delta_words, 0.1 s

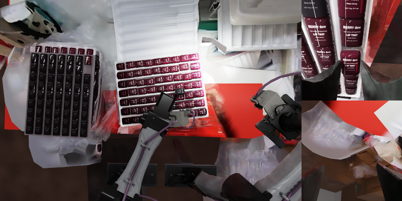R 393 658 -68, -1 100 -2, 69 2 73, 87. L -35 811 -46, 11 99 3, 12 2 -99, 30. Camera 939, -6 100 4, 100 6 0

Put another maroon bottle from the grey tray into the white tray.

R tipaway 0 open 1 L right 7 up 2 away 1 tipaway 1 cw 1 tipright 1 close 6
